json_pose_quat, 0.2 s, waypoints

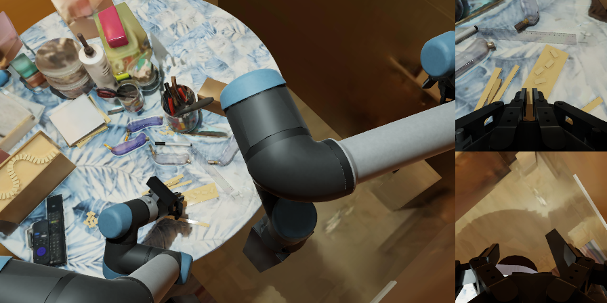R -15 -667 338, 0 0 -100, -79 61 0, 85. L 282 -33 56, 6 -57 -82, -99 -11 1, 8. Camera -21 18 1106, 29 -24 -93, -64 -77 0
{"right": {"position": [-0.015, -0.667, 0.338], "rotation": [0.001, 0.440, -0.898, 0.000], "gripper": 0.085}, "left": {"position": [0.282, -0.033, 0.056], "rotation": [0.203, 0.711, -0.636, 0.223], "gripper": 0.008}}

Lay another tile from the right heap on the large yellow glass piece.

{"left": {"position": [0.282, -0.033, 0.045], "rotation": [0.203, 0.711, -0.636, 0.222], "gripper": 0.000}}
